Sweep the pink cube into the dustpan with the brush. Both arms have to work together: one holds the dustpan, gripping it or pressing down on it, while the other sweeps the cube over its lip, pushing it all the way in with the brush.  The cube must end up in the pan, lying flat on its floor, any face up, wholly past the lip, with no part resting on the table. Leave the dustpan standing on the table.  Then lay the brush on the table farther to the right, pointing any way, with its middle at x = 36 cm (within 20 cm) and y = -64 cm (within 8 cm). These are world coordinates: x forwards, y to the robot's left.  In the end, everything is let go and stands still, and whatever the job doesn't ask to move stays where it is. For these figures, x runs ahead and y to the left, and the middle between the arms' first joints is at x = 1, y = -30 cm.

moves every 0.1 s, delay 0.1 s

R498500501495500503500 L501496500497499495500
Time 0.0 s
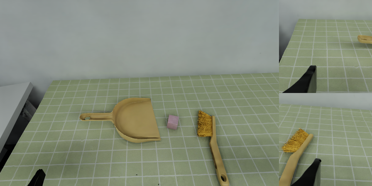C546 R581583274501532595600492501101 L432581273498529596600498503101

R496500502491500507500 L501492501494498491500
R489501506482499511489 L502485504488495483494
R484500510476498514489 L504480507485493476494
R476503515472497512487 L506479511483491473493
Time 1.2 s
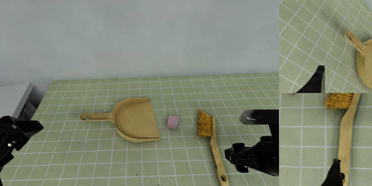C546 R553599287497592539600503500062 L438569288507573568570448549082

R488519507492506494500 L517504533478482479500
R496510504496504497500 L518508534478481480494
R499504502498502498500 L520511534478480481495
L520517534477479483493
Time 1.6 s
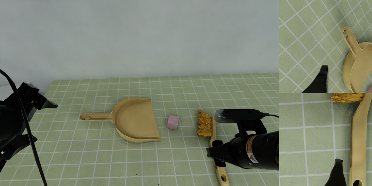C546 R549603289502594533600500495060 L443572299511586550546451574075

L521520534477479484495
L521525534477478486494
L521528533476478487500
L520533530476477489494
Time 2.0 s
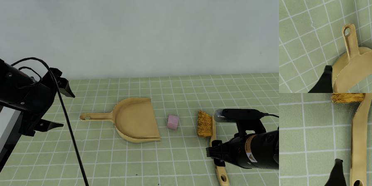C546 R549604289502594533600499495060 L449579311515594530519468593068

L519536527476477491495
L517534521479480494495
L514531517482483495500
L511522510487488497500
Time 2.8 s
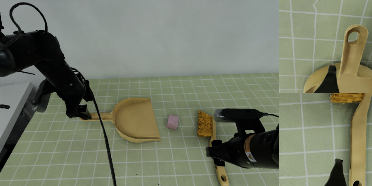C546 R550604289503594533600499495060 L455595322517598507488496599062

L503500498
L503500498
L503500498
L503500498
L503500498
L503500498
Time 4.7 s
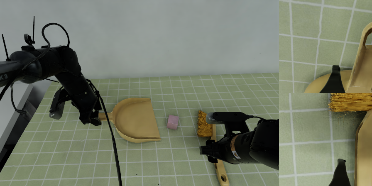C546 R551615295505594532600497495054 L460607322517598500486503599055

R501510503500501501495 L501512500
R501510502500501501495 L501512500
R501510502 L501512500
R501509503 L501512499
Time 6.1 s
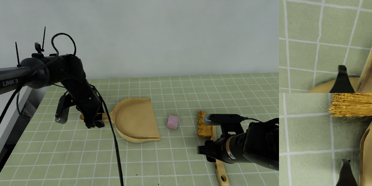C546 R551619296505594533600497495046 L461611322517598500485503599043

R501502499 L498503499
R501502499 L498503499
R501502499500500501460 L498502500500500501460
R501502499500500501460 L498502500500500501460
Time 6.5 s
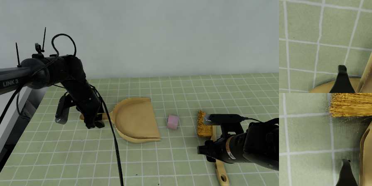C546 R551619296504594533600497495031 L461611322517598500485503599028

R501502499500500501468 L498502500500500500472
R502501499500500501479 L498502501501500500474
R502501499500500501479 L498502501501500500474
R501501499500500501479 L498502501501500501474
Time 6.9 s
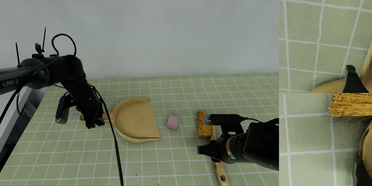C546 R551619297504594533600498495022 L461611322517598500485503599027

R501501498 L498502501
R501501498 L498502501
R501501498 L498502501
R502502498 L498502501
R501501498 L498502501
R501501498 L498502500
R501501499 L499502500
R501501498 L499502500
R501501498
R501501498 L499502500
R501501498
R501501498 L499502500
R501501499
R501501499
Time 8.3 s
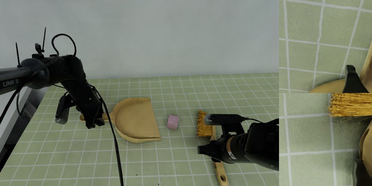C546 R551619297503594533600498494021 L461611322517598500485503599027

R501501499
R501501499
R495498498 L500500500
R488495497499501499490 L500499500500500501490
R476493496 L500498500500500502490
R464491496 L501497500
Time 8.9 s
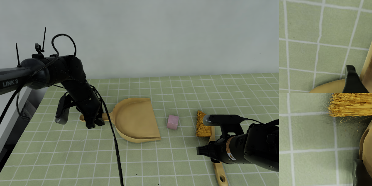C546 R548619295503594533600498495021 L461611322517599500485503599027

R459492499500503500490 L500497500
R459494501 L500497500
R467495508501498500490 L501498500
R474496513500492500490 L501498500
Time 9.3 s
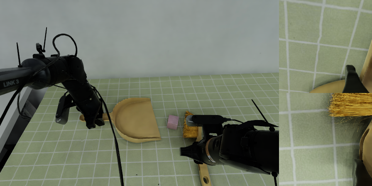C546 R536618295503594533600498495021 L461611322516599500484502599027

R480496519500485500490 L501497500
R484496522500479500490 L501497500
R486495524501477500490 L501497500
R485494525501475501490 L501498500
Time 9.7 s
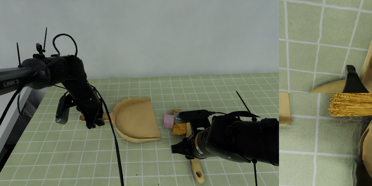C546 R532618300499595531599497514021 L461611322516599500484502599027

R483493525501475501490 L501497500
R482493525502475502490 L501498500
R481493524502475502490 L501498500
R480493523502475502490 L501498500
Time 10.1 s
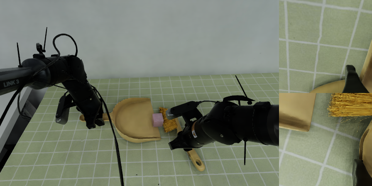C546 R527618307488595527590498544021 L461611322516599500484502599027

R479493522502475502490 L501498500
R481493519501477502490 L501498500
R486494513501483501490 L501498500
R487495510500486501490 L501498501
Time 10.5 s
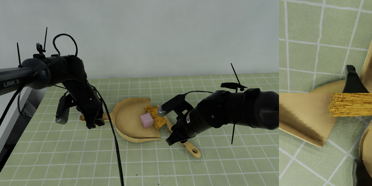C546 R523618312481595524578500563021 L461611322516599500484502599027

R488495509500488501490 L500498501
R488495509500487501490 L500498501
R489495508500488501490
R491495506500492501490 L500498501
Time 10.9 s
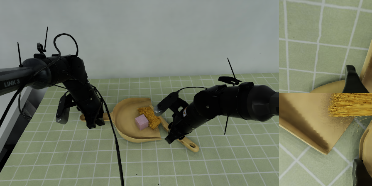C546 R520618314478595521569500572021 L461611322515599500485502599027

R491495506500492501490 L500498501
R490495506500491501490
R491495505500492501490
R493496503500495501490
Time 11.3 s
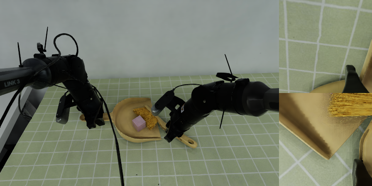C546 R519618315476595519562501578021 L461611322515599501485502599027

R495496502
R495496502
R496496502
R496496502
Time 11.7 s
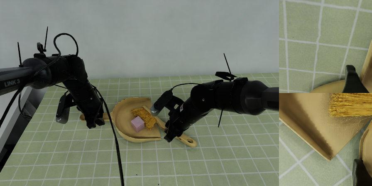C546 R518618315475595518561501579021 L461611322515599501485502599027

R496496502
R496496502
R496496502
R497496502
R498497501
R498498501
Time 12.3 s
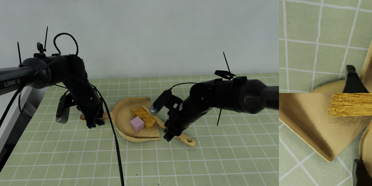C546 R518617315475595518561501579021 L461611322515599501485502599027

R499498501
R499498501
R499498501
R499498501
R499498501
R499498501
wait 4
R507497506 L500501500
R514495511
R527491520 L499502500
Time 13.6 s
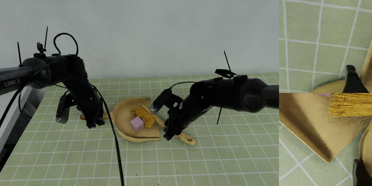C546 R519616317474595518561501579021 L461611322515599501485502599027

R537488526 L499503500500500499490
R550490518500506500490 L500502500500500499514
R559493507500511500490 L500502500500500499514
R566496494500516500490 L500502500500500499532
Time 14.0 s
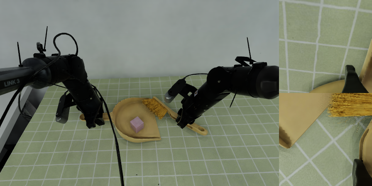C546 R534614323475595518565502576021 L461611322515599501485502599038

R570498487501518500490 L500502500500500499522
R572498487502520500490 L499495499500500500511
R572498487503521500490 L497487499
R573498487503521500490 L495471499501499499500
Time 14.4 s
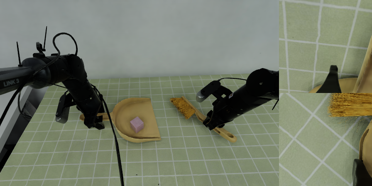C546 R557613318480595522580503560021 L461610322516599500486502599059

R573498487503521499490 L492458499502500499500
R571500487502520499490 L492458499504500499500
R568501487502519499490 L493464499504500499500
R558505488502516499490 L495480499
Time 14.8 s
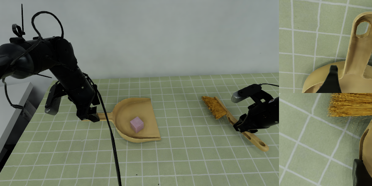C546 R582614313487595527593502537021 L459596322518598505485498599059

R549509490502513499490 L497491499
R537512492502510499490 L498499499
R529514494502508499490
R518514496501505500490
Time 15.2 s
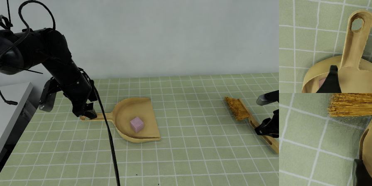C546 R593616311490595531596502527021 L458594322518598505485497599059

R509514497
R504510497
R502507497
R502505497
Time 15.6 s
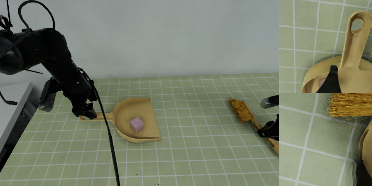C546 R595618311490594531597502526021 L458594322518598505485497599059

R502504498
R502504497
R501503498
R501503498
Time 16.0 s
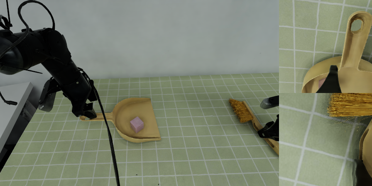C546 R595619311490594531597502525021 L458594322518598505485497599059

R501502498
R501502498
R501502498
R501502498
R501502498
R500502499
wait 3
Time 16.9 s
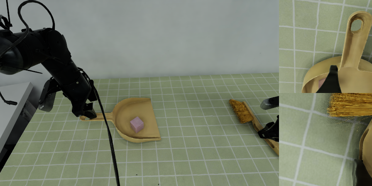C546 R596619311490594531597502525021 L458594322518598505485497599059

hold
R500501499499500500539
R500501499499500500539
R500501499499500500531
R499501499500500500511
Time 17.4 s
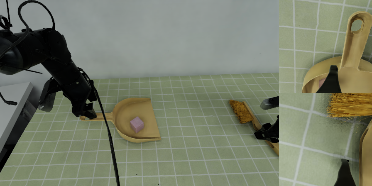C546 R596619311490594531597502524058 L458594322518598505485497599059

R499500500
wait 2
R500493497
R501485494
R502470489
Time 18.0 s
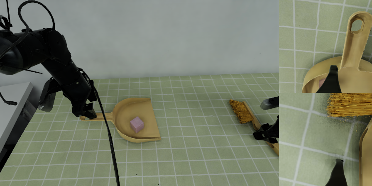C546 R596618311491594532597501524059 L458594322518598505485498599059

R503457484
R502458483
R503462486
R502476492
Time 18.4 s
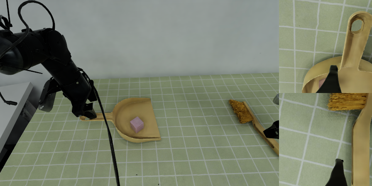C546 R597606306490594531597502524059 L458594322518598505485498599059

R502486496
R501493498
R501494499
R501494500
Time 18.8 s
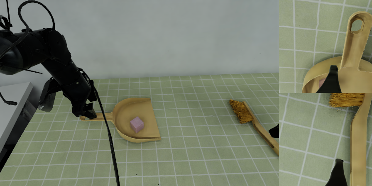C546 R597604305490595531597502524059 L458594322518598505485498599059

R501494500
R501494500
R501494500
R501494500
R501495500
R500497500
hold
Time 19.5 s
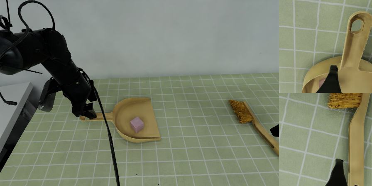C546 R597603305491594532597501524059 L458594322518598505485498599059

hold
hold
hold
hold
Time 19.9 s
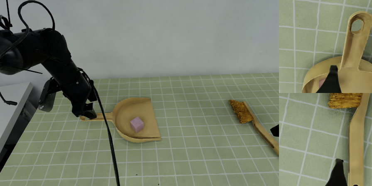C546 R597603305491594532597501524059 L458594322518598505485498599059

hold
hold
hold
hold
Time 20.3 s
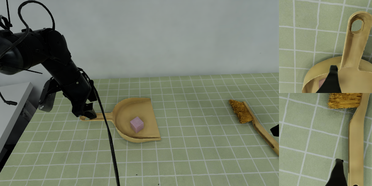C546 R597603305491594532597501524059 L458594322518598505485498599059

hold
hold
hold
hold
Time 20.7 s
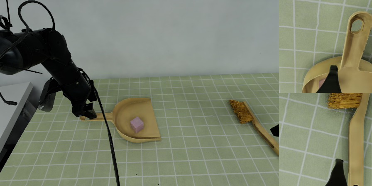C546 R597603305491594532597501524059 L458594322518598505485498599059

done
